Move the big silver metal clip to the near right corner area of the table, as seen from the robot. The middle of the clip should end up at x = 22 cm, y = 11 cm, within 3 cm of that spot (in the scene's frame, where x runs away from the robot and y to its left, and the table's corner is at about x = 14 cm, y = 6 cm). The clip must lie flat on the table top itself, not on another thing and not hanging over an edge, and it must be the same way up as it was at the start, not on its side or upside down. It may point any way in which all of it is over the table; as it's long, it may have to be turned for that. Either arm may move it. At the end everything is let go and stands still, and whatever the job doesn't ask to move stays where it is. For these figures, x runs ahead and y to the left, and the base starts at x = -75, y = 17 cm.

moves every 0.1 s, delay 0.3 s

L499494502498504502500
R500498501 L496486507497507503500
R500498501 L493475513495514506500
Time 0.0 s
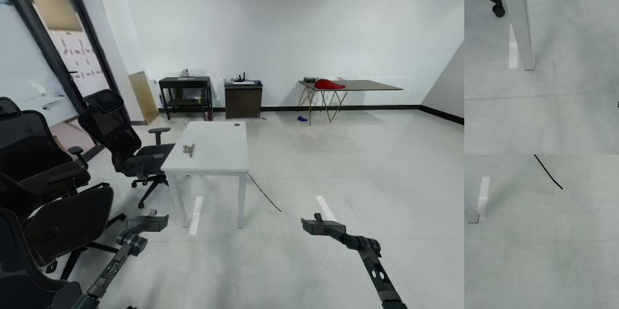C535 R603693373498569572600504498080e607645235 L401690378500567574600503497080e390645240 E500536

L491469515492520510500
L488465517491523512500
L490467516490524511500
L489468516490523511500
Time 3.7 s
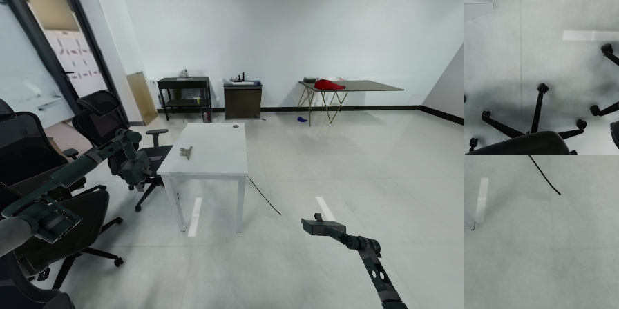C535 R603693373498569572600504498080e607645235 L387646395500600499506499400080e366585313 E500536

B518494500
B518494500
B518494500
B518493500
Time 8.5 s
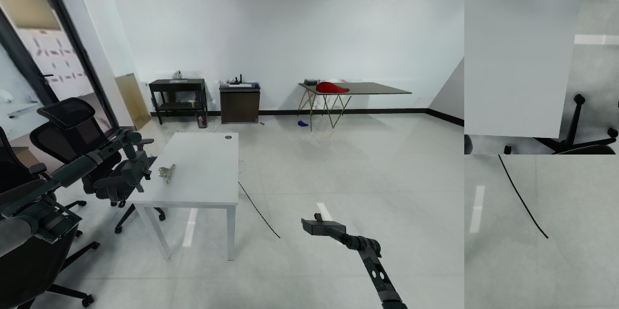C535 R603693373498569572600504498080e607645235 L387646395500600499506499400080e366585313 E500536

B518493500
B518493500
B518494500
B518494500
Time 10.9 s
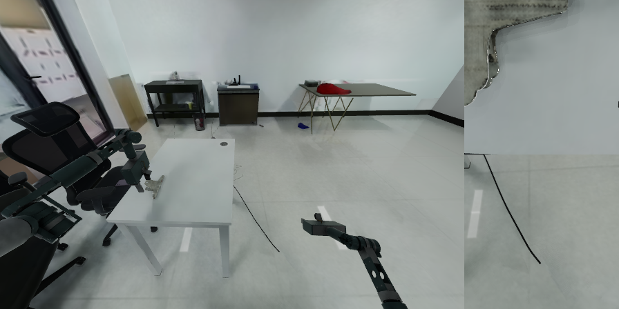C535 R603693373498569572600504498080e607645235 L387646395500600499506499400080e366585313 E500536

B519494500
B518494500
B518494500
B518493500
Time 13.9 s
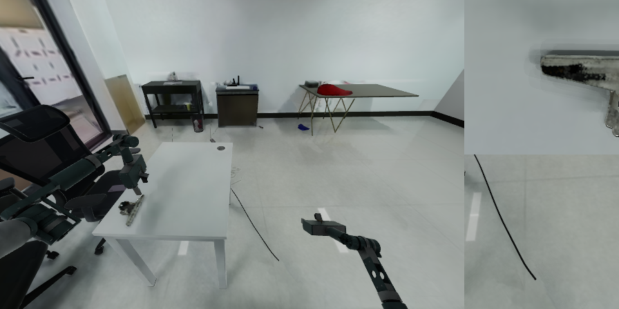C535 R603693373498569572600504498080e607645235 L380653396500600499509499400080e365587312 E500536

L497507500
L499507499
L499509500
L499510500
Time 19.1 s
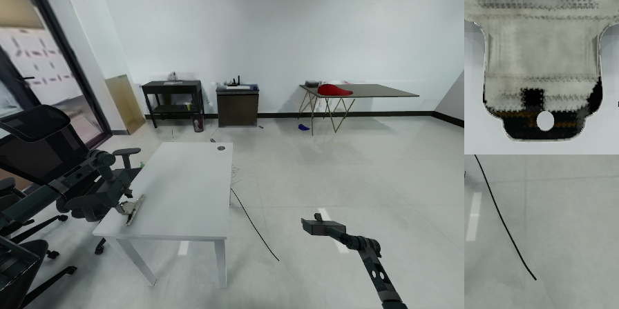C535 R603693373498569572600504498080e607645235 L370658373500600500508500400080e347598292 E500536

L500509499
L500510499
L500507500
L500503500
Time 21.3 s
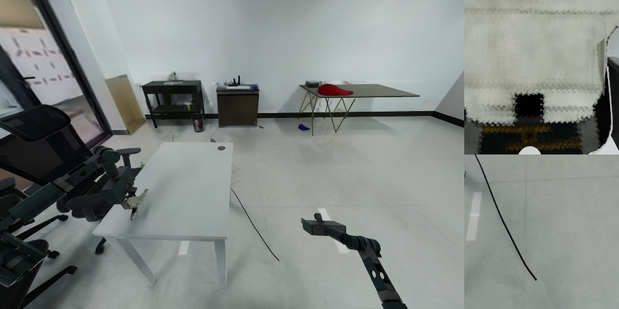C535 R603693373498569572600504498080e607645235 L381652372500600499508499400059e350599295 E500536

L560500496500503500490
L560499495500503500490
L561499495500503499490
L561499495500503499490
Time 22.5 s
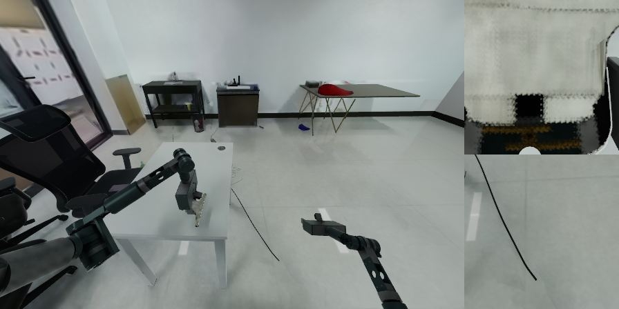C535 R603693373498569572600504498080e607645235 L459652364499600499497499400059e398606312 E500536

L526516497
L511516499
L502514499
L500508500
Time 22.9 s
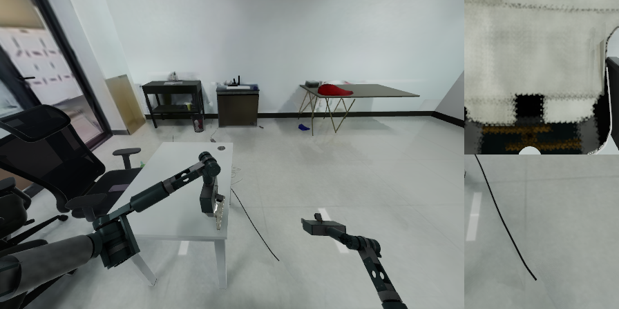C535 R603693373498569572600504498080e607645235 L477656363499600499496499400059e411605313 E500536

L500502499
hold
hold
hold
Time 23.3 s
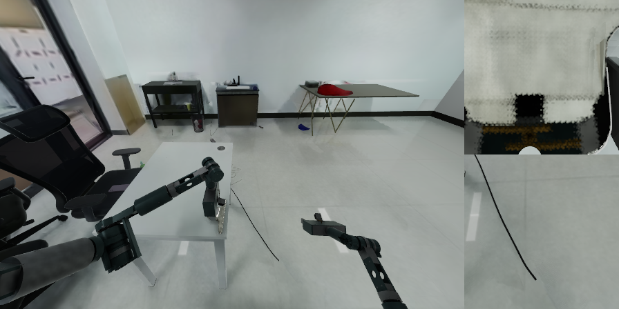C535 R603693373498569572600504498080e607645235 L478660363499600499496499400059e413606312 E500536

hold
L499501500
L498503499500498500490
L499503499500497500490
L500503499
L500504500
L499504500
L500504500
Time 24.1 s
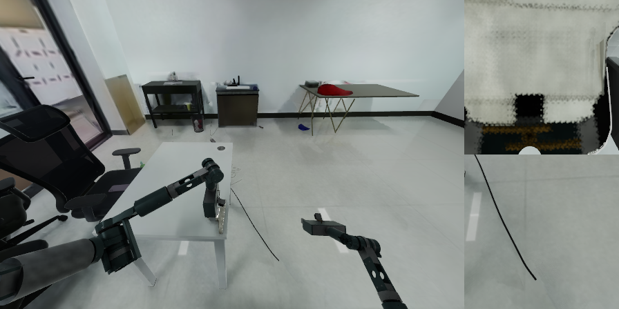C535 R603693373498569572600504498080e607645235 L478661362499600499498499400059e413607312 E500536

L500504500
L500504500
L500504500
L500500500
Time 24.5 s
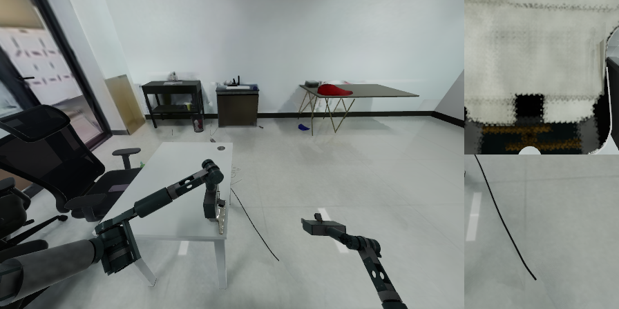C535 R603693373498569572600504498080e607645235 L478662362499600499499499400059e412607311 E500536

L500500500
L500501500
L499499500
L499498499
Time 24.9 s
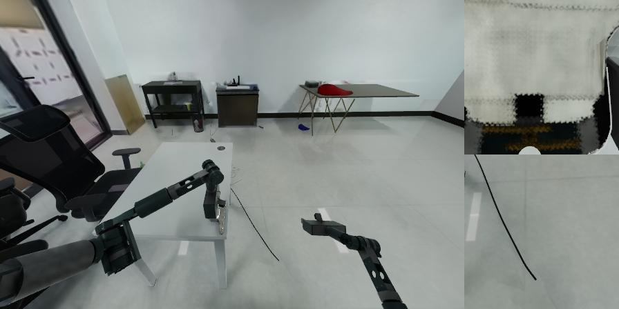C535 R603693373498569572600504498080e607645235 L478663363500600500498500400059e413607311 E500536

hold
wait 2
L500500500500500500523
L500500500500500500523
L500500500500500500514
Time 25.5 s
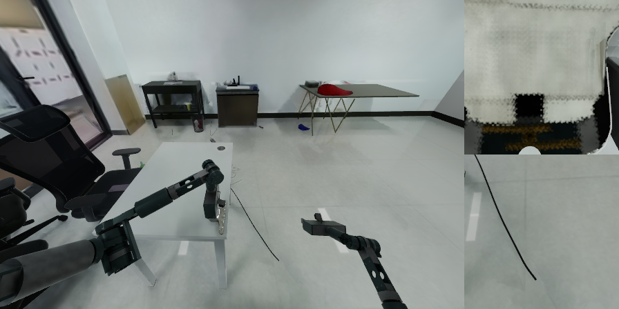C535 R603693373498569572600504498080e607645235 L478663363499600500498500400059e413607311 E500536

hold
hold
hold
L500495500
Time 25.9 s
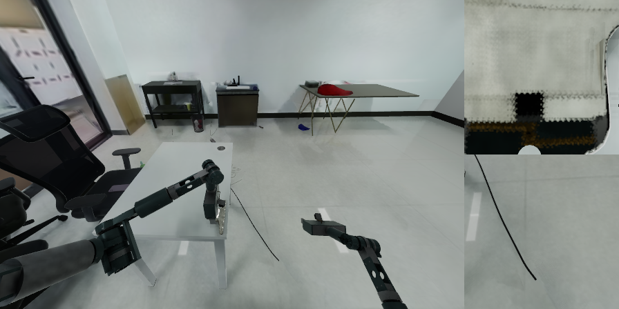C535 R603693373498569572600504498080e607645235 L478663363499600500498500400081e413607312 E500536

L500490500
L500478500
L500468501
L499459496
L498453491
L494462479
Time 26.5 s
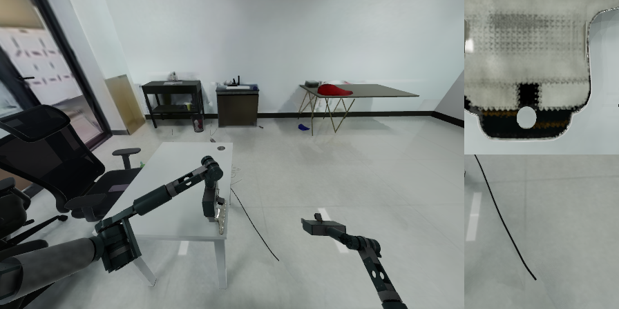C535 R603693373498569572600504498080e607645235 L477657362498600499499499400081e413606313 E500536

L490473468
L490484470
L493489477
L497495489
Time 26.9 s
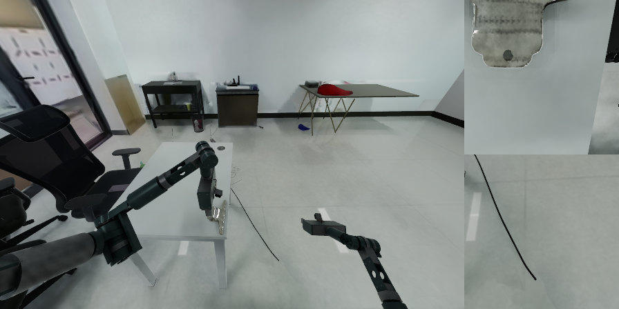C535 R603693373498569572600504498080e607645235 L475639355499600499499499400081e412603314 E500536

L500499498e496498502
Le496497502
hold
hold
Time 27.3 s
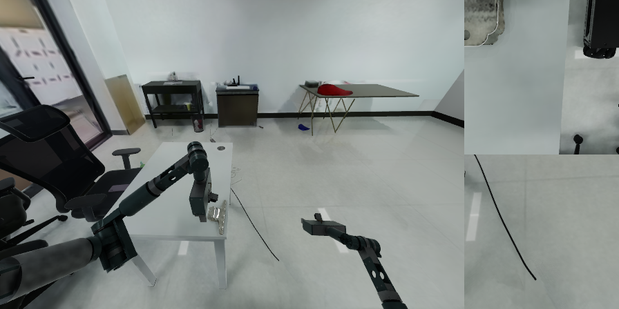C535 R603693373498569572600504498080e607645235 L473635347499600499498499400081e410606312 E500536

hold
hold
hold
hold
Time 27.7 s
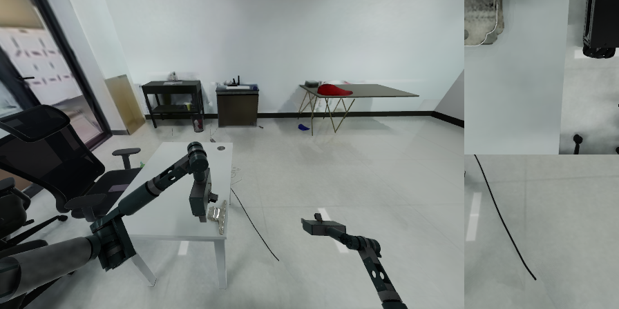C535 R603693373498569572600504498080e607645235 L472635347499600499498499400081e409606313 E500536

hold
hold
hold
hold
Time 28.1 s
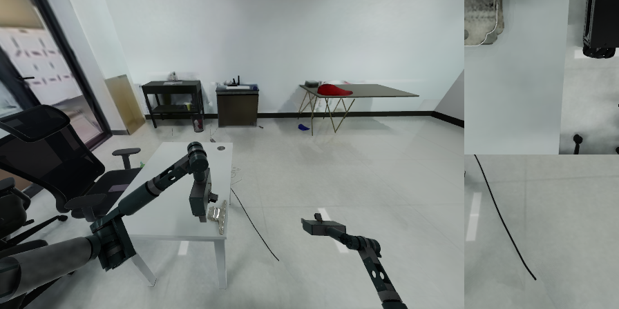C535 R603693373498569572600504498080e607645235 L472635347499600499498499400081e409606313 E500536

hold
hold
hold
hold
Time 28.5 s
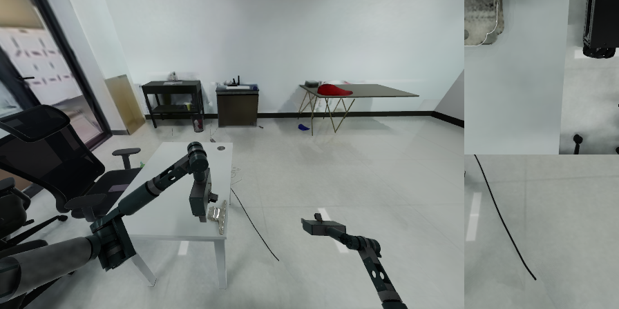C535 R603693373498569572600504498080e607645235 L472635347499600499498499400081e409606313 E500536

done
